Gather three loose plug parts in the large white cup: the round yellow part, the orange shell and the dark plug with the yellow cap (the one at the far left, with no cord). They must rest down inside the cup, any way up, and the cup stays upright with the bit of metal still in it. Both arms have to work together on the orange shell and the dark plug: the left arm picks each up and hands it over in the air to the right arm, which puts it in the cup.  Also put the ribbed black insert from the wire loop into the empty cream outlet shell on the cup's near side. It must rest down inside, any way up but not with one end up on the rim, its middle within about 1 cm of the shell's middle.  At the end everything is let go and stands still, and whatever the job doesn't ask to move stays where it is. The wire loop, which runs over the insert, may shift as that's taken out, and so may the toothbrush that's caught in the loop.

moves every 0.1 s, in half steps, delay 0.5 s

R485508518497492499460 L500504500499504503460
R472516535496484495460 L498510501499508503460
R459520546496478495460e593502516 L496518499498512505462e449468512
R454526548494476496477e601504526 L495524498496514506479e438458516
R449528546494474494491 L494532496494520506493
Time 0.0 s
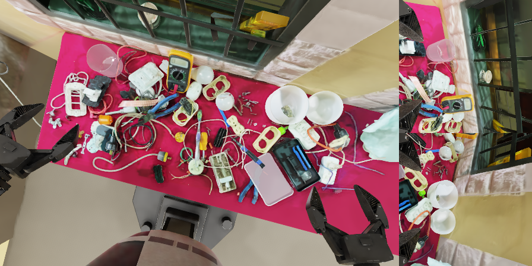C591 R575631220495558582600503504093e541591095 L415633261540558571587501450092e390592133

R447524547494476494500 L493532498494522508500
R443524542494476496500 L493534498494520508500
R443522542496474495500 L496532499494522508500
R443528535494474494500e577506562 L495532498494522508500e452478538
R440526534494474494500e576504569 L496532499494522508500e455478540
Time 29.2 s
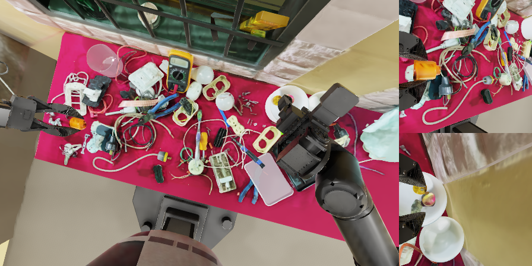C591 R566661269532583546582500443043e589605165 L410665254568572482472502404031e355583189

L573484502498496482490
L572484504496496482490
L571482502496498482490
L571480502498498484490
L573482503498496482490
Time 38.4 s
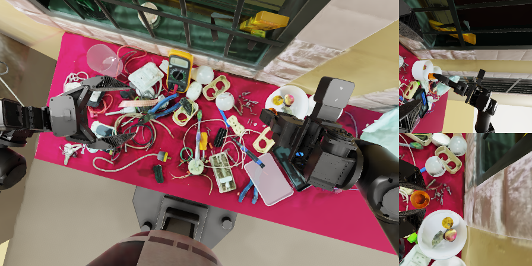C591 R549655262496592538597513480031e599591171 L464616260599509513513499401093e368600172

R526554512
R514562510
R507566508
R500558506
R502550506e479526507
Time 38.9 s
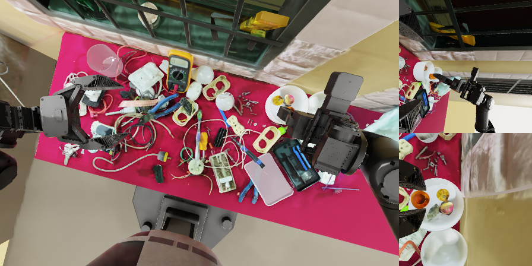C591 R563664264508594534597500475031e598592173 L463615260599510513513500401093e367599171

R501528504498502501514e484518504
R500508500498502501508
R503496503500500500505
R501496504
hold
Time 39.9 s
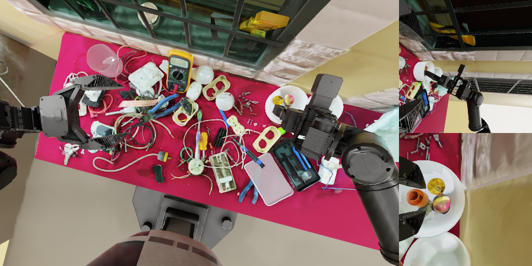C591 R565679266508594533597500475037e594596175 L463615260599510513513500401093e367599171

R498430494499468496500
R493438492499464496500
R475460490497464497539
R463480486494464496539e494496525
R444498480495462498529
R436506481496462499512
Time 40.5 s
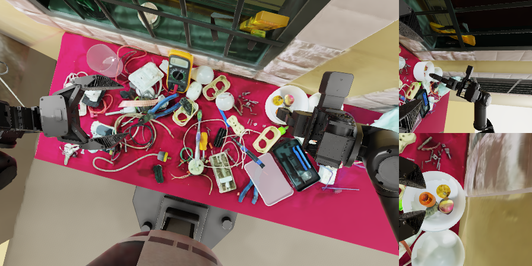C591 R564664263503595531600499495037e597591176 L463615260599510513513500401093e367599171

R435512479495462498500
R436512481495462498500
R435512479495462498500e490490538
R435512479497462497500e491484539
R439514479496460495500
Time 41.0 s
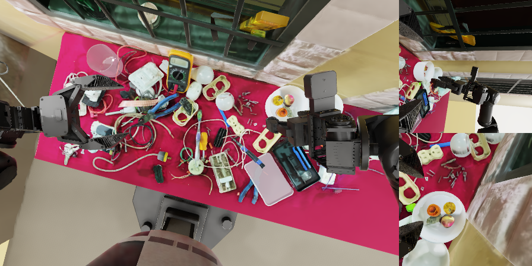C591 R552662258495596526596497529075e597589183 L463615260599510513513500401093e367599171

R437518478494460496500
R438520480495462498500
R440524481495462498500e480490539
R445528482495464498500e486478543
R456528484496466495500
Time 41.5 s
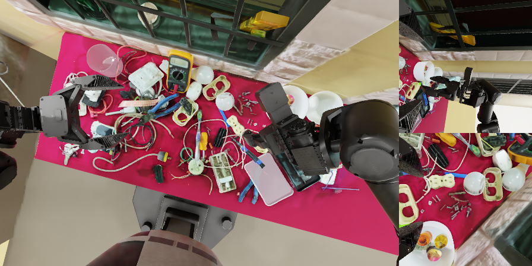C591 R535665252490598519580497560075e592589192 L463615260599510513513500401093e367599171

R470520487499476496500
R475518490499480498500
R480520490497482499500e496468531
R480518490497484499500e495462534
R494514496498486494500
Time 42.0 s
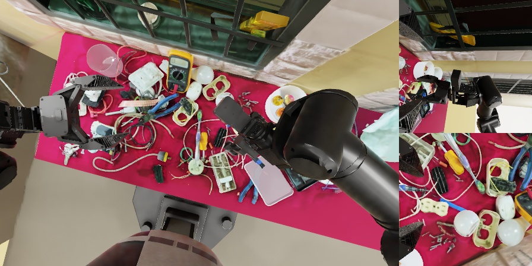C591 R521672248487599511558499582075e586587202 L463615260599510513513500401093e367599171

R492512496499488496500
R495508498499494498500
R497508497499496498500e499476515
R495508498500494500500e498472518
R500506500499494498500
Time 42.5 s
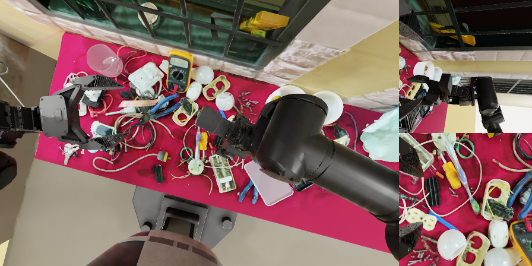C591 R516676246487599507546500589075e584583207 L463615260599510513513500401093e367599171

R499508498499494498500
R495508498499494498500
R495506498e493484515
R497504499e496484512
R507502502
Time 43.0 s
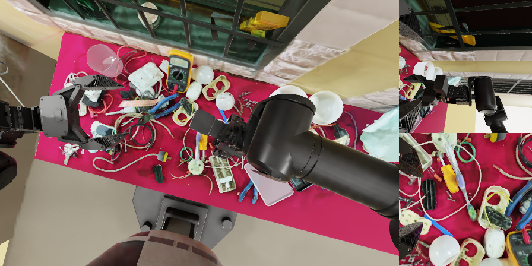C591 R514677245486599506542501591075e583579211 L463615260599510513513500401093e367599171

R504502501
hold
hold
hold
hold
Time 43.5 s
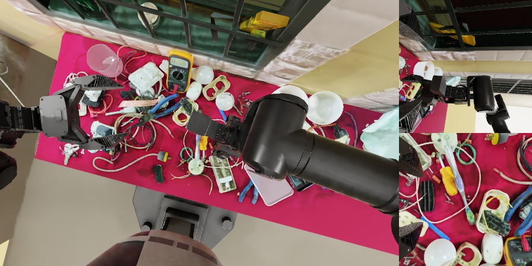C591 R513679245487599505539501592075e581578213 L463615260599510513513500401093e367599171

R499516496500498500500
R499532490
R499526485
R498524488498498501500
R496526495
R499528490
R497522491
R496518495
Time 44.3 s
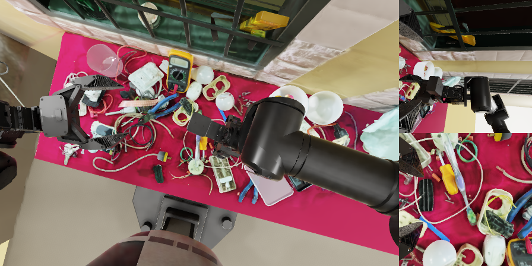C591 R513683244487599505538500592075e581579213 L463615260599510513513500401093e367599171

R496516495
R499514496
R499512496
R499512496
R497510497
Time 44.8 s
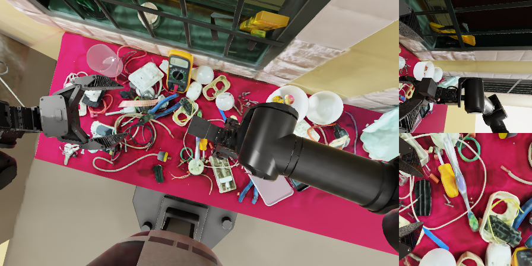C591 R513688243487599505538500593075e580581212 L463615260599510513513500401093e367599171

R497508497500498500460
R497506497500498500460
R500504494497498499460
R500504494497500499460
R500504494500500500460
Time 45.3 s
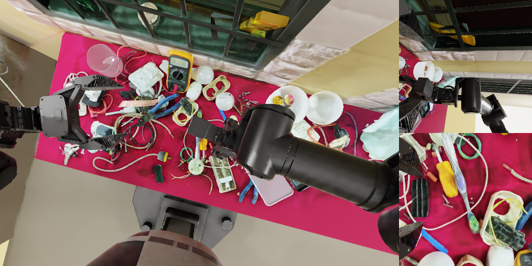C591 R513691243487599505538500593075e579582212 L463615260599510513513500401093e367599171

R500504494500500500460
R500504494
R498504494
R498504494
R500504494
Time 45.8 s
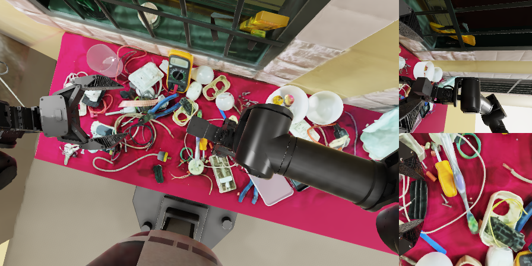C591 R512691244487599506537500593067e579582212 L463615260599510513513500401093e367599171

R500504494
R500504494
R500504494
R500504494
R500504494
R494500502504500516490
R489496510511500532490
R499496509513500536490
R498496507512500534490
R498496507512500534490
R496496508513500536490
R501500508512502534490
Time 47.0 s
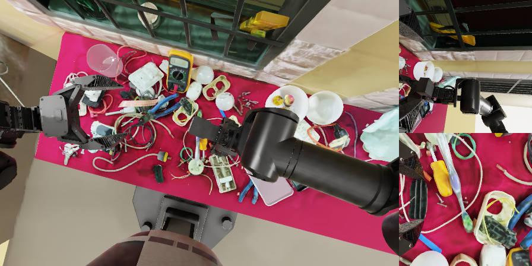C591 R510690246471595512537500593067e585582206 L463615260599510513513500401093e367599171

R498500505512502534490
R495496504507500519490e507520466
R496494501e500510487
R486472509
R484460508
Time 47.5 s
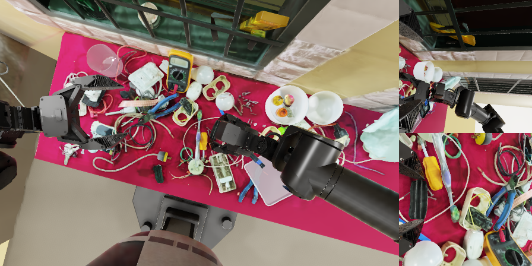C591 R507687250441577523536500593067e596582193 L463615260599510513513500401093e367599171

R491452512499500496490
R497448510496500489490
R495462510500500494490
R493480509e501500497
hold
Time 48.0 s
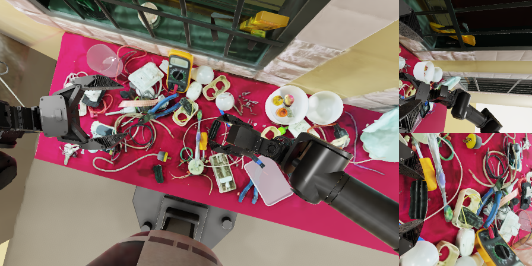C591 R505684250438575524536501593067e597583188 L463615260599510513513500401093e367599171

hold
R498496501
hold
hold
hold
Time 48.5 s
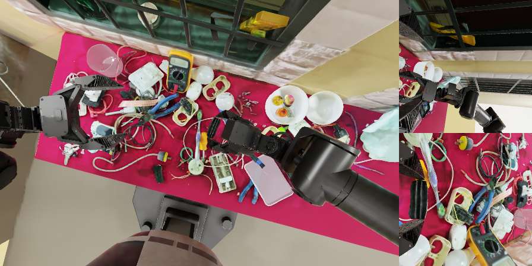C591 R505678251441578523537501593067e598580190 L463615260599510513513500401093e367599171

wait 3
R520490497499504498490
R542480491499508496490
R557474492498510494490
R561472491498512494490
R564476490498512494490
R566484489498512494490
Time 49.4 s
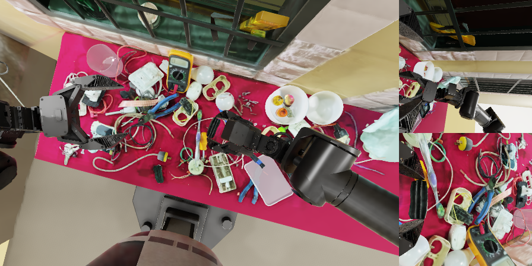C591 R506677250442578522537501593067e599579188 L463615260599510513513500401093e367599171

R566492487498512494490e517486452
R566498487496512495490e514488450
R565502485497512497490
R567504485496512495490
R568506482496512495490
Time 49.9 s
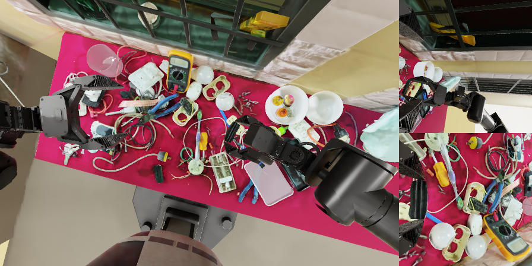C591 R524671247449582527548501588067e605572177 L463615260599510513513500401093e367599171

R563504486498510494490
R541504490499506496490
R533504490497506499490
R535504490497506499490
R539506490497506497490
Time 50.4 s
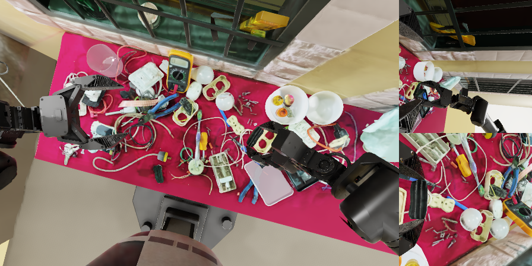C591 R540671244455585529556501583067e608568167 L463615260599510513513500401093e367599171

R529504492497504497490
R525504493499504498490
R522502496499504498490
R517504494
R511502496
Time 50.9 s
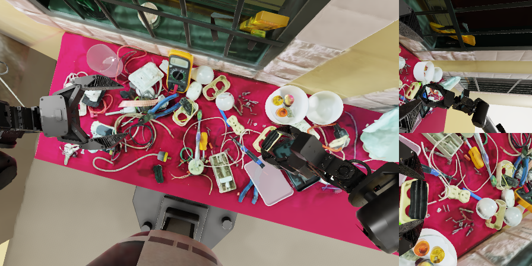C591 R550672242459586530560501580067e609565162 L463615260599510513513500401093e367599171

R512502498499504498490
R514504497
R509502497
R509502497
R508502497
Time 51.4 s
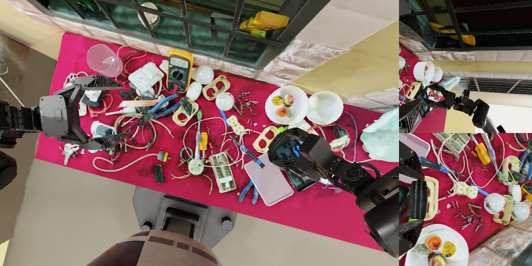C591 R554672241461587530562501578067e610564160 L463615260599510513513500401093e367599171

R503502497
hold
hold
hold
R485518505
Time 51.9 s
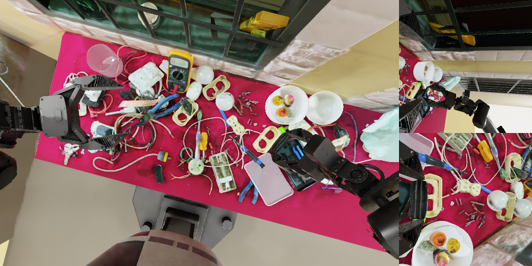C591 R557672240462587531563500577067e610564159 L463615260599510513513500401093e367599171

R472534510
R474526505498502501490
R485526501
R489530506
R488530502
R492524501
R496520501
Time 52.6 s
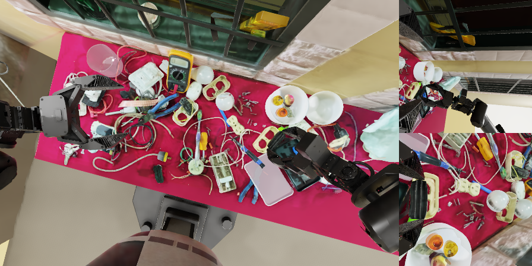C591 R553677242463587531564500577067e609567163 L463615260599510513513500401093e367599171

R498518501
R500516500
R499514498
R499512498
R500512500
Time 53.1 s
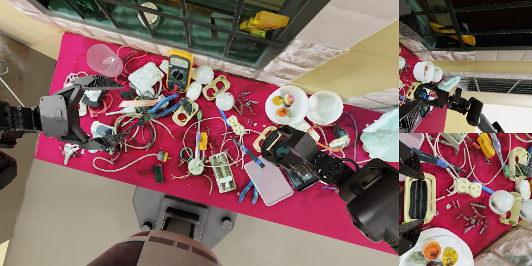C591 R551682243462587531564501577067e608570166 L463615260599510513513500401093e367599171

R500512500
R500508500500500500514
R500506500500500500506
hold
hold
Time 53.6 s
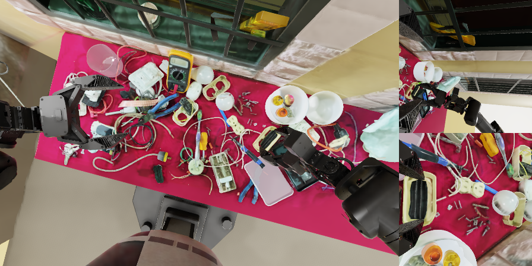C591 R551685242463587531564501577067e608571167 L463615260599510513513500401093e367599171

hold
hold
R500480500
R500458500
R508426497
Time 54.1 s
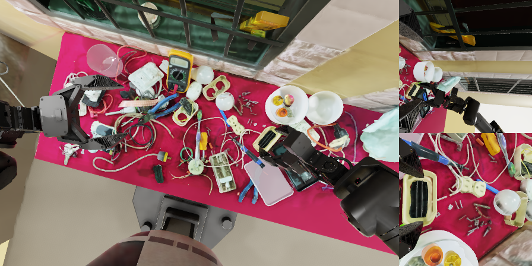C591 R551686242463587531564500577073e608571166 L463615260599510513513500401093e367599171

R515408495
R521404493503500501519
R522406490503500501519
R518426491502500499515
R511444496502500499506
R504470499
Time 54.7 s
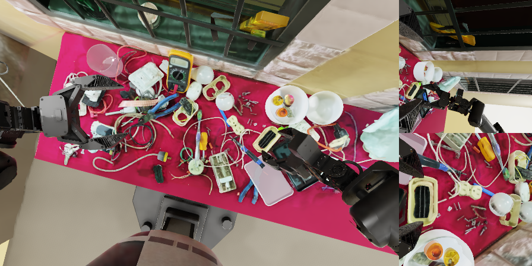C591 R553675240463588530564501577073e609566162 L463615260599510513513500401093e367599171

R503490503
hold
hold
hold
hold
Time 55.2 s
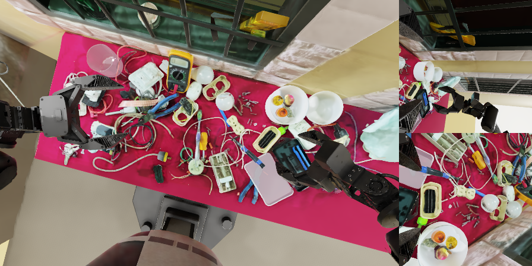C591 R557659238463588531564501577092e610558152 L463615260599510513513500401093e367599171

hold
hold
hold
hold
hold
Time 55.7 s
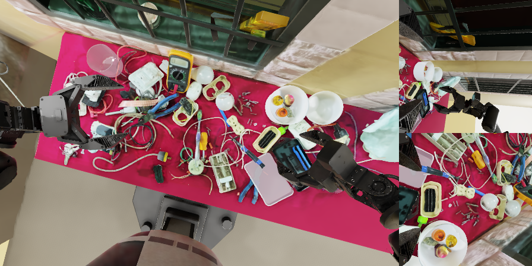C591 R557659238462588530564501577092e610558152 L463615260599510513513500401093e367599171

hold
hold
hold
hold
hold
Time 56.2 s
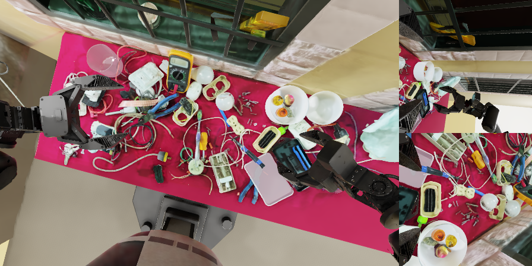C591 R557659238462588531564501577092e610558152 L463615260599510513513500401093e367599171

done
